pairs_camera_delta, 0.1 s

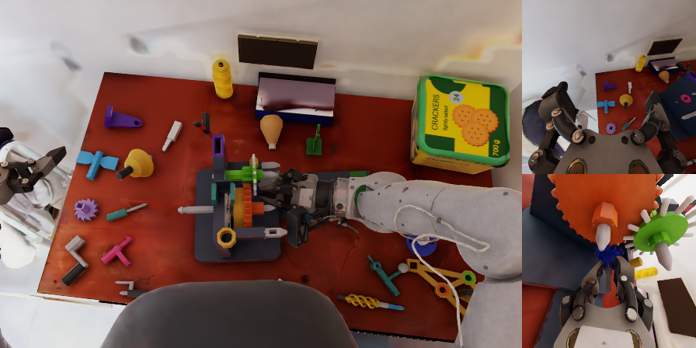R 2 30 811, -97 -9 22, -2 -89 -46, 19. L -372 -59 623, 24 -77 59, 97 25 -7, 121. Camera 852, 0 -37 -93

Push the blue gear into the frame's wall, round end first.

R: position x=-7 y=+0 z=-1 rotation rx=+0.0 ry=-0.1 rz=+0.0 grip=-19
